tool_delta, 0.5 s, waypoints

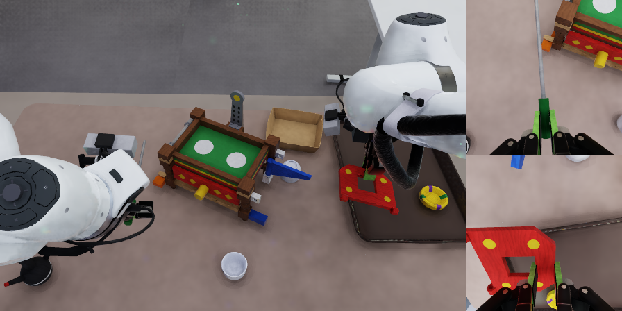R 298 629 465, 6 99 -10, 17 9 98, 25. L -196 585 334, 2 89 45, 100 -2 -2, 14. Camera 743, 0 78 63, 100 0 0

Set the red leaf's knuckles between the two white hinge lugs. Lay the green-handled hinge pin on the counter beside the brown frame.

R535476471509509515475 L478542458492504513486
